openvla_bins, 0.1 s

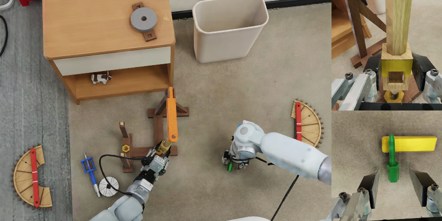R 249 217 1437, -5 45 89, 96 26 -8, 42. L -1 125 1370, 41 -68 61, 84 55 5, 34. Camera 1443, 0 -34 -94

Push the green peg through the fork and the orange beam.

128 128 128 128 128 128 110 128 128 128 128 128 128 0
